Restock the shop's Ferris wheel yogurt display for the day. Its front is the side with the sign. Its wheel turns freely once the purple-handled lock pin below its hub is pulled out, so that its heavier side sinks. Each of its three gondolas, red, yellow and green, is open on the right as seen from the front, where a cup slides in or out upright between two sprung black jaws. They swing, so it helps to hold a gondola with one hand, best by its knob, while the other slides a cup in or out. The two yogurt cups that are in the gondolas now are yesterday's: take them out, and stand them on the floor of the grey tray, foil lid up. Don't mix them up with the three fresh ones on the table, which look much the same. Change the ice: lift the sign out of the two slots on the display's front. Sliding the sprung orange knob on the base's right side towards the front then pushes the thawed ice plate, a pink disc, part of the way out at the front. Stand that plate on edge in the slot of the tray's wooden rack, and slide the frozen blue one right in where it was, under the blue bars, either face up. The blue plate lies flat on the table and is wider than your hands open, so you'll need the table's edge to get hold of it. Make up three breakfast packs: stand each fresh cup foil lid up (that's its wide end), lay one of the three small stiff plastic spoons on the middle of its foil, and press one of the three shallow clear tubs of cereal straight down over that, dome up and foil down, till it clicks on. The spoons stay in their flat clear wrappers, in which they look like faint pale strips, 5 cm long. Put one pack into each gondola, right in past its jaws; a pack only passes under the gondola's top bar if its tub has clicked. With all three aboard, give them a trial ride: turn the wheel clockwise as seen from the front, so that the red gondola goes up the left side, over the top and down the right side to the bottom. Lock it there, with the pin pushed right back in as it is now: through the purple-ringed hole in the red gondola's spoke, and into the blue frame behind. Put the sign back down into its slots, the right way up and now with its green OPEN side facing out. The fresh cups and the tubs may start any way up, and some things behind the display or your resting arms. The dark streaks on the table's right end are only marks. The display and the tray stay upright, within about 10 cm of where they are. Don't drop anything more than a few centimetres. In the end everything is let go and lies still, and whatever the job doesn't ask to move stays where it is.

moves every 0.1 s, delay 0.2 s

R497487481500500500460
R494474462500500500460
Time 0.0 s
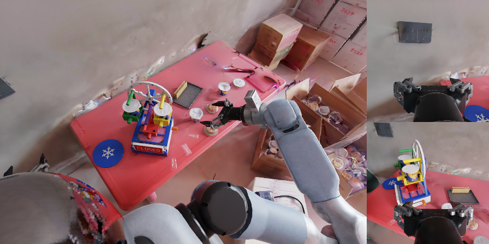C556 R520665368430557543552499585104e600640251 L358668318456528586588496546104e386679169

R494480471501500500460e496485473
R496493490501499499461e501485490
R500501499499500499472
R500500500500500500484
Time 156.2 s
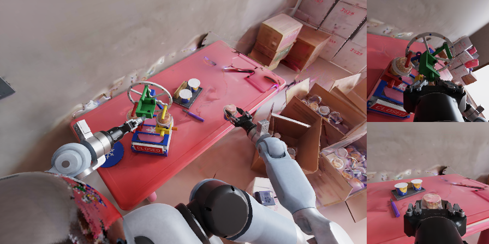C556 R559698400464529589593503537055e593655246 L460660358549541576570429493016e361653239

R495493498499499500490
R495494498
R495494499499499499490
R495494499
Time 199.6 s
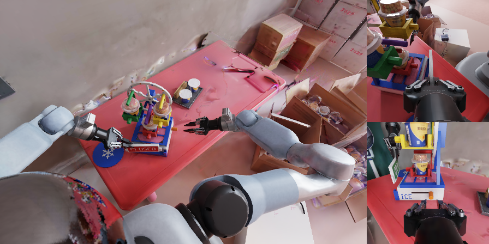C556 R500708376410542514515501599029e601634294 L444691341566575509509505401011e361615255

L502491484504485504490
L503490484505485504490
L502491485505484504490
L503491484504484504490e493489480
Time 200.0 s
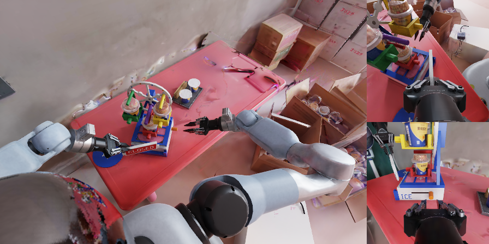C556 R500708376410542514515501599029e601634294 L444688337556578530533512406011e354612242

L503492484504484504490e496487486
L500493484504485506490
L500494484504485505490
L500493485504484505490e505467503
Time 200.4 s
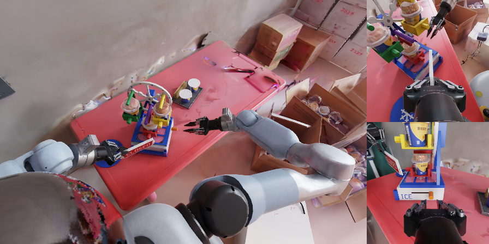C556 R500708376410542514515501599029e601634294 L443685333541578547555520419011e352609235

L499494485504484506490e507470508
L500493485504485506490
L500493485504485505490
L501492486504485505490e516478526
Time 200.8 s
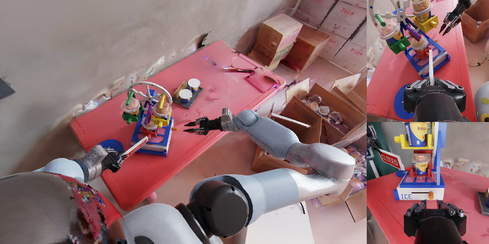C556 R500708376410542514515501599029e601634294 L442682328521577560572529437011e354600236

L503492486505484505490e524467534
L498492487505484507490
L500497491502492504490
L503498497e506492506
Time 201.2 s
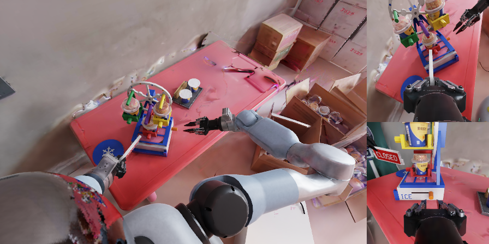C556 R500708376410542514515501599029e601634294 L441679324500574567583537459011e359594246

Le502493499
hold
hold
hold
